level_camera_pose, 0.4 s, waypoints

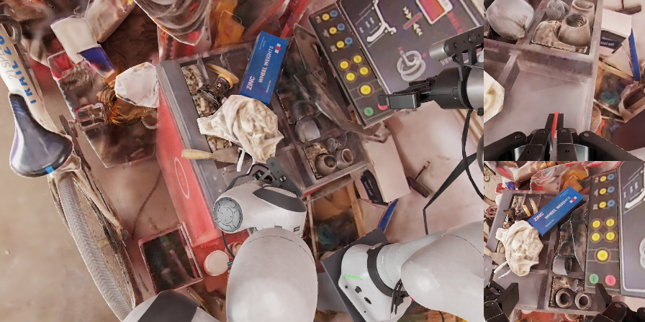R 461 535 389, -22 88 42, 88 -1 47, 88. L 317 892 274, 56 73 40, 60 -2 -80, 6. Camera 924, 22 91 35, 97 -23 0
R615634347478588542588499547088 L579723318556573540560498420006

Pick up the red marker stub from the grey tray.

L585726325559573535551500414000
